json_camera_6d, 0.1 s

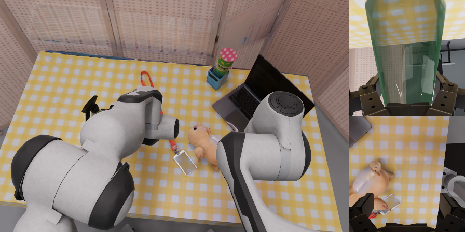R 217 131 827, -2 48 88, -4 88 -48, 85. L -291 16 1040, -91 -8 40, -28 85 -45, 62. Camera 1094, 1 -45 -89
{"right": {"position": [0.217, 0.131, 0.827], "rotation": [0.999, 0.047, -0.008, -0.045, 0.875, -0.481], "gripper": 0.085}, "left": {"position": [-0.291, 0.016, 1.040], "rotation": [0.308, 0.520, 0.797, -0.275, 0.850, -0.448], "gripper": 0.062}}

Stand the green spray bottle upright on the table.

{"right": {"position": [0.217, 0.131, 0.827], "rotation": [0.999, 0.047, -0.008, -0.045, 0.875, -0.482], "gripper": 0.085}, "left": {"position": [-0.289, 0.014, 1.045], "rotation": [0.305, 0.510, 0.805, -0.271, 0.856, -0.439], "gripper": 0.022}}
